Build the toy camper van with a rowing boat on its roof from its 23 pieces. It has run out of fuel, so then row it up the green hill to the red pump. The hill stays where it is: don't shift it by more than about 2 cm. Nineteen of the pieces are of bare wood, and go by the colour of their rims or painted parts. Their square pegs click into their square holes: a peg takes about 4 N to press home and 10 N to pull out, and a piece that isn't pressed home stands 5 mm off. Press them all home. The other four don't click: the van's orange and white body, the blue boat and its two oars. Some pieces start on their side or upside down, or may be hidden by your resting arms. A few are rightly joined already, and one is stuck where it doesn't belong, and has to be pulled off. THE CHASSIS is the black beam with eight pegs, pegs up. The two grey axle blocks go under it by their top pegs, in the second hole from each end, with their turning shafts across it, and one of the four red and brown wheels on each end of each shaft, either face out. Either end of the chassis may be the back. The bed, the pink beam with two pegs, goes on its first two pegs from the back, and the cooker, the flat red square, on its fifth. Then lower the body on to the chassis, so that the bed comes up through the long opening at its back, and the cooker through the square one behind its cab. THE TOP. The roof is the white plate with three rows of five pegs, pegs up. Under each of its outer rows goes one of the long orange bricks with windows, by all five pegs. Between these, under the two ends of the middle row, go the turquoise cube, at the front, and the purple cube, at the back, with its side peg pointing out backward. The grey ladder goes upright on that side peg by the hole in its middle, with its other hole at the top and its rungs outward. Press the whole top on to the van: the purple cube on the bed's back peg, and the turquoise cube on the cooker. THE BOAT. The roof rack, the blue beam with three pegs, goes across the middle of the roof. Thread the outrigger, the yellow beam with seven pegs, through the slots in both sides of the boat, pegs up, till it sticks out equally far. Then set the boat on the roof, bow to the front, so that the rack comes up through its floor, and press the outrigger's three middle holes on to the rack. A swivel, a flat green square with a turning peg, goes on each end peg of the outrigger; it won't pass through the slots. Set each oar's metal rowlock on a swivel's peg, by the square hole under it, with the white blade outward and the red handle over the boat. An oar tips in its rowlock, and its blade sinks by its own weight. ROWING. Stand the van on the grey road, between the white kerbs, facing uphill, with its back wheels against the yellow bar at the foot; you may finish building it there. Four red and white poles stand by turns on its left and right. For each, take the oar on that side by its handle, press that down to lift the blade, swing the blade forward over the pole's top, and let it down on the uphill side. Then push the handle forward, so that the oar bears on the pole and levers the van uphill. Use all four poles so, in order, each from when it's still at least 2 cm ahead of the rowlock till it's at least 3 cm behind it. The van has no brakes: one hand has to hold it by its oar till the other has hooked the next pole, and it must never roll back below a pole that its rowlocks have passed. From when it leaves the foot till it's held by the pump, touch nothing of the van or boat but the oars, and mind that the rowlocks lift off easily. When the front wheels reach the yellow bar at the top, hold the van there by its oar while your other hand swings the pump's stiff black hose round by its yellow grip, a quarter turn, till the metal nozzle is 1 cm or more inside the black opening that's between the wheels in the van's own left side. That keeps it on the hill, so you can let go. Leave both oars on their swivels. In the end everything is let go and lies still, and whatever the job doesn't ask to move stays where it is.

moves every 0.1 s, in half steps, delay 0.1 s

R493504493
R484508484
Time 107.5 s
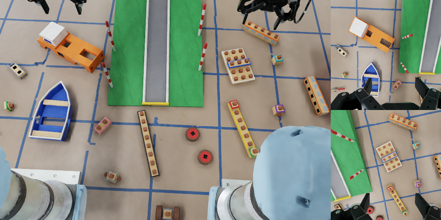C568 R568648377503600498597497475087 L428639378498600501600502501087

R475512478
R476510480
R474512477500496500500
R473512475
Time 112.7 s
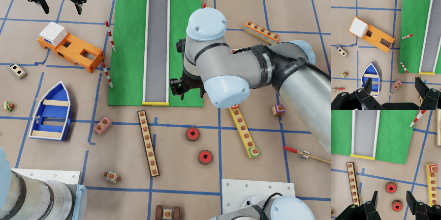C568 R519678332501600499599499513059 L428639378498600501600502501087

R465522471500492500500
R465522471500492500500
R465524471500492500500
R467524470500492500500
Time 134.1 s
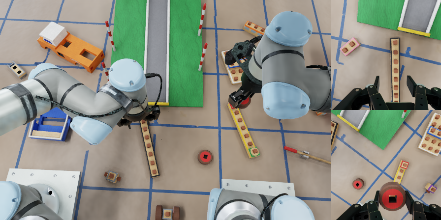C568 R557673327500600500582500557052 L478697316500600500598500520059

L517536479
L515534480
L515532483500498500500
L513528484
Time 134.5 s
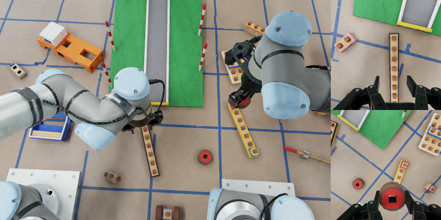C568 R557673327500600500582500557052 L480701313500600500598500521059

L511526485
L510524486
L508522487
L509520489
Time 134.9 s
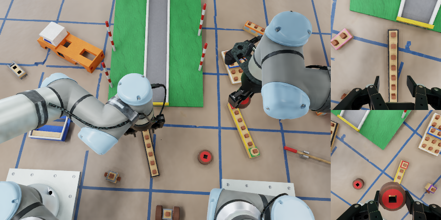C568 R557673327500600500582500557052 L482705311500600500598500522059

L508518490500498500500
L506516491
L505512494
L504512495
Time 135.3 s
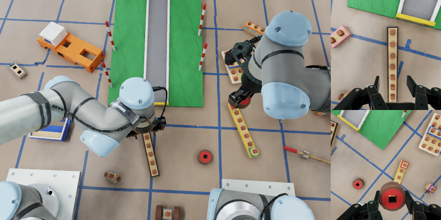C568 R557673327500600500582500557052 L483707310500600500597500523059

L504510495
L504512495
L502510496
L502510496
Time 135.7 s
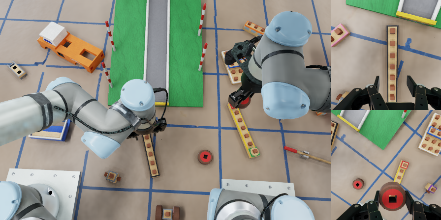C568 R557673327500600500582500557052 L483708310500600500597500523059

L502510496
L502510496
L502510496
L502510496
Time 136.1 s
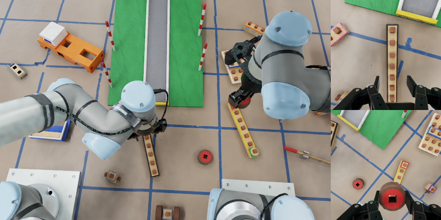C568 R557673327500600500582500557052 L483709309500600500597500523059

L501510497
L501510497
L501510497
L503508498
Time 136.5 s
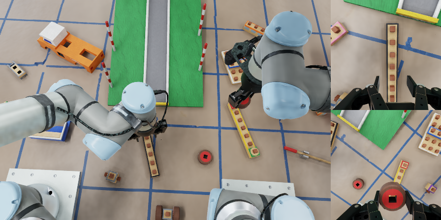C568 R557673327500600500582500557052 L484710309500600500597500523059

L503508498
L503508498
L501506497
L501504497
